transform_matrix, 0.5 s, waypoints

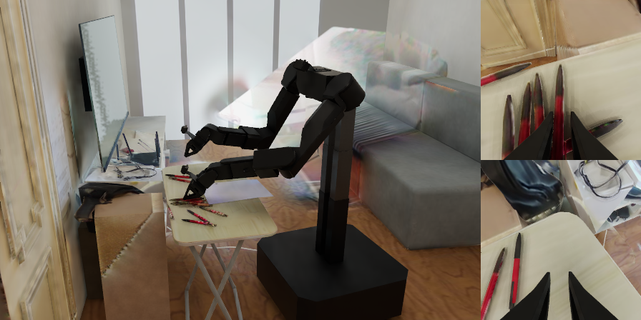R 538 -309 93, 54 -38 -75, -58 -82 1, 19. L 624 20 20, 63 -30 -71, -42 -91 1, 18. Camera 988 1685 803, -32 -88 -34, -94 34 0
right matrix: 0.618 -0.575 0.536 0.538 -0.430 -0.818 -0.381 -0.309 0.657 0.005 -0.753 0.093; gripper: 0.019
left matrix: 0.650 -0.424 0.630 0.624 -0.296 -0.905 -0.304 0.020 0.700 0.011 -0.714 0.020; gripper: 0.018

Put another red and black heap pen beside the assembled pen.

right matrix: 0.618 -0.575 0.536 0.538 -0.430 -0.818 -0.381 -0.308 0.657 0.005 -0.753 0.093; gripper: 0.020
left matrix: 0.648 -0.426 0.632 0.624 -0.301 -0.905 -0.302 0.020 0.700 0.006 -0.714 0.027; gripper: 0.000
